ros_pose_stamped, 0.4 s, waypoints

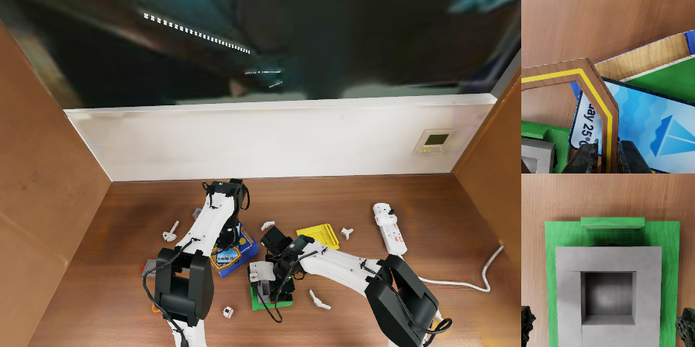R 245 60 64, -4 34 -94, 99 12 0, 88. L 338 210 148, -7 20 -98, 97 25 -2, 8. Camera -49 68 882, 69 2 -72, 0 -100 -3
right_pose: {position: {x: 0.2455, y: 0.0596, z: 0.0639}, orientation: {x: -0.653, y: -0.737, z: -0.116, w: 0.128}}
right_gripper: {position: 0.0876}
left_pose: {position: {x: 0.3382, y: 0.2102, z: 0.1479}, orientation: {x: -0.609, y: -0.786, z: -0.059, w: 0.090}}
left_gripper: {position: 0.0083}

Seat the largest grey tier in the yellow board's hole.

right_pose: {position: {x: 0.2462, y: 0.0652, z: 0.0304}, orientation: {x: -0.654, y: -0.737, z: -0.114, w: 0.127}}
left_pose: {position: {x: 0.3381, y: 0.2103, z: 0.1476}, orientation: {x: -0.609, y: -0.786, z: -0.059, w: 0.090}}
left_gripper: {position: 0.0000}
